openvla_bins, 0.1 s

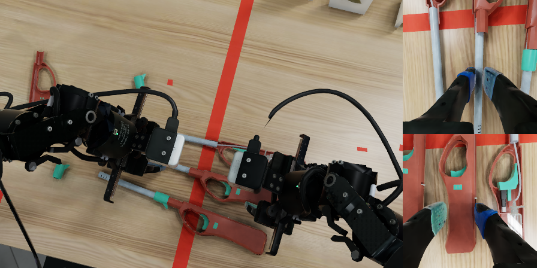R 76 86 893, -48 10 87, 30 -92 27, 29. L -59 41 916, 52 33 79, -29 94 -20, 8. Camera 902, 0 -29 -96

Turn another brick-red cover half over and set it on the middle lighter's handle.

128 128 128 128 128 128 53 128 128 128 128 128 128 0
